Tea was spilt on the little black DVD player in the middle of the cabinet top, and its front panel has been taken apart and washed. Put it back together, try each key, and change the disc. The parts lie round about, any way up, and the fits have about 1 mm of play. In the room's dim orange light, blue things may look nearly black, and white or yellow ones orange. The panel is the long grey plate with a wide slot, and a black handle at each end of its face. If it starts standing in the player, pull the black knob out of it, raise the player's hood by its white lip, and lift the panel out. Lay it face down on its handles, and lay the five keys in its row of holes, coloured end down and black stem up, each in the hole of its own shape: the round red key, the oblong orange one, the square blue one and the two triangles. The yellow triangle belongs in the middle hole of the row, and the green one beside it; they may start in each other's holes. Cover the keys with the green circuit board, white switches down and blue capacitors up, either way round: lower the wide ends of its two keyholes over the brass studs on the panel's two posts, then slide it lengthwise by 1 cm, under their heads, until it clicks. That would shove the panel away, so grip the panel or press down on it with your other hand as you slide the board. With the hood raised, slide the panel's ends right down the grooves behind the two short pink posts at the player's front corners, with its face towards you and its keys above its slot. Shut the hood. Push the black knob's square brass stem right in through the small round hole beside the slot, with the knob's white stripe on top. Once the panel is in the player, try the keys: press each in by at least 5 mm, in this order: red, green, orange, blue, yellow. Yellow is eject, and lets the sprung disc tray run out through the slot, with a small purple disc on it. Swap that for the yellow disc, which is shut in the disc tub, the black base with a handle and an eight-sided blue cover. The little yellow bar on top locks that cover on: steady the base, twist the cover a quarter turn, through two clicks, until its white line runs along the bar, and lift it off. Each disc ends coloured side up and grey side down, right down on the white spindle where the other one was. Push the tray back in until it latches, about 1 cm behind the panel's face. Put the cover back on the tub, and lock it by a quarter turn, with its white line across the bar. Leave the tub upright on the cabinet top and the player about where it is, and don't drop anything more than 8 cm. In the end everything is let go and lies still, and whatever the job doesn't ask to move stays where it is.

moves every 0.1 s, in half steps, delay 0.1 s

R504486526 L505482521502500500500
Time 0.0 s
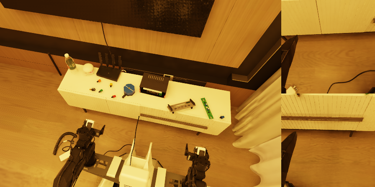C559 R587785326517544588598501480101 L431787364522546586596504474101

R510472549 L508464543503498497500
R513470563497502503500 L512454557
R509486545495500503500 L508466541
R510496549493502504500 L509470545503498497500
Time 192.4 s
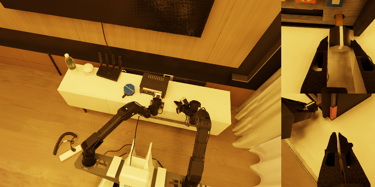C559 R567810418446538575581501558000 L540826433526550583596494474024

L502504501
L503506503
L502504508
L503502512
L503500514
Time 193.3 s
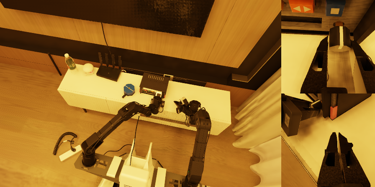C559 R567810418446538575581501558000 L541827436526550583596494474024

L502502510
L501502512
L500502508
L499502504
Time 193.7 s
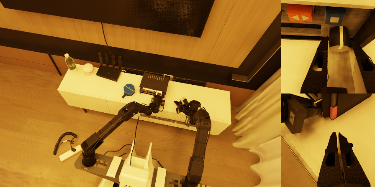C559 R567810418446538575581501558000 L542827438526550583596494474024

hold
hold
hold
L498502500500500500514
L499502502500500500506
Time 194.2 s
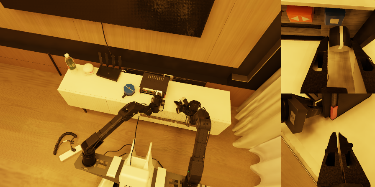C559 R567810418446538575581501558000 L542827438526550583596494474024

hold
hold
L503498497
L503498497
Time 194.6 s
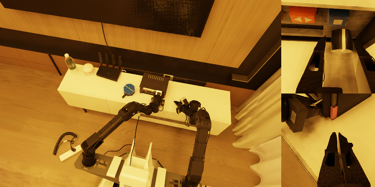C559 R567810418446538575581501558000 L541827439525550583596494474030

hold
L493480473500502500500
L487462448500504498500
L463444441496514501500
L444438446493522506500
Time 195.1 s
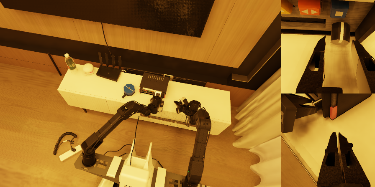C559 R567810418446538575581501558000 L539823434528551582596494471030

L428444466494524508540
L425456481496522507540
L425468489494520510540
L425478495494522510539
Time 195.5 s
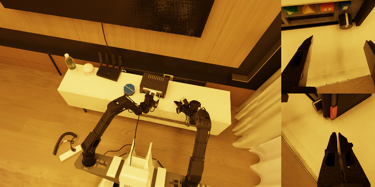C559 R567810418446538575581501558000 L528812427539555574589496456068

L422480502496526509526
L426484508498522509511
L425490512498520511500
L425492514500524510500
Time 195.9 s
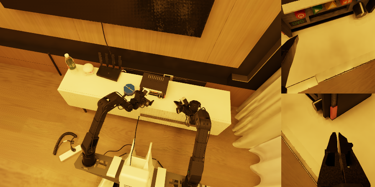C559 R567810418446538575581501558000 L515808427549558565580500440100

L428494517500522508500
L427494522499520506500
L425496522500524508500
L428498524500520508500
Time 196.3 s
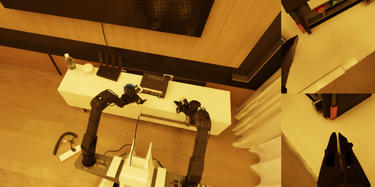C559 R567810418446538575581501558000 L503807430557560556567504426100

L430500527501522506500
L431502529501526504500
L436502532501518504500
L439506537499520504500
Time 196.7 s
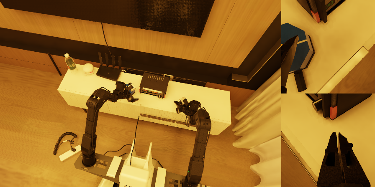C559 R567810418446538575581501558000 L490808434564563544552507415100

L441512539499528502500
L449514537498520500500
L453522542496518499500
L463524542495522497500
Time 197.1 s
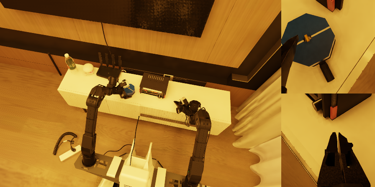C559 R567810418446538575581501558000 L480810441571563532536507407100

L465526543496520499500
L476516528498510500500
L485510524498508499500
L487510522497512497500
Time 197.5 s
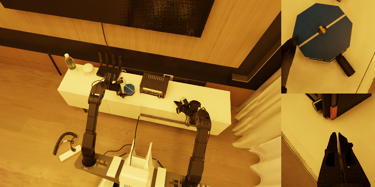C559 R567810418446538575581501558000 L474814447575563521525504403100

L485514524498510499500
L482516521498506500500
L490508517498506499500
L493506514498506499500
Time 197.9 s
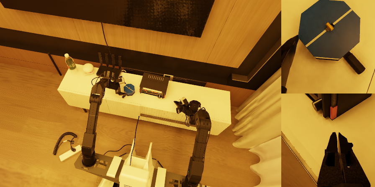C559 R567810418446538575581501558000 L473816450577562515517502401100

L491506514500506498500
L491508513500506498500
L491506513
L494504510
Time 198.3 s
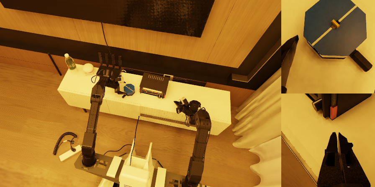C559 R567810418446538575581501558000 L471818452578561510513501401100

L497500505
hold
hold
hold
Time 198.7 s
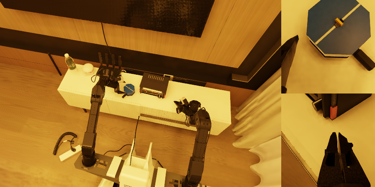C559 R567810418446538575581501558000 L471818453578561511513501401100

L516510498498502500500
L531518499
L525516500
L529516499
L526516504
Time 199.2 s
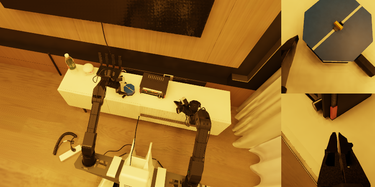C559 R567810418446538575581501558000 L474820453578562509512500401100

L523514503
L523514501
L517512502
L515512503
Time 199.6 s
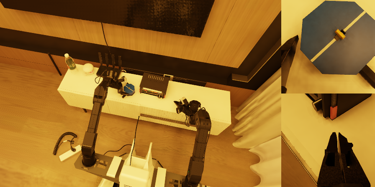C559 R567810418446538575581501558000 L477823453578562510512500401100

L515510501
L516508500
L513506501
L510506500
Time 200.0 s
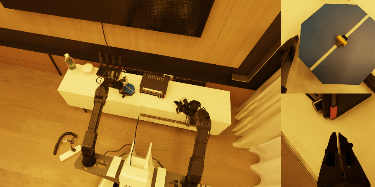C559 R567810418446538575581501558000 L479824454578562510512500401100

L508506500
L506502501500500498460
L504500501500500498460
L502500501500500500460
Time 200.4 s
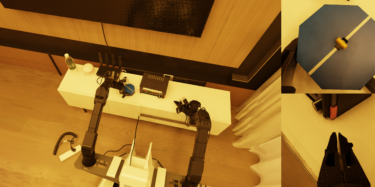C559 R567810418446538575581501558000 L480825454578562510512500401089

L502500500500500500460
L502500500500500500460
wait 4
L502486500
L500470500
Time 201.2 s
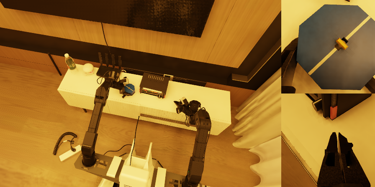C559 R567810418446538575581501558000 L481825454578561509512500401089

L505474497499486504490
L511480493499472506490
L516486480499468506490
L515494476496468507490
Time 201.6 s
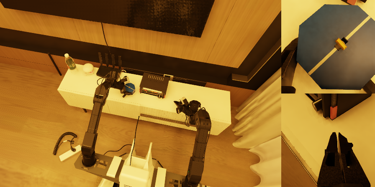C559 R567810418446538575581501558000 L481823454574565519526499404089

L511496477496468507490
L512494481499468506490
L514490482501468504490
L516490480501466504490
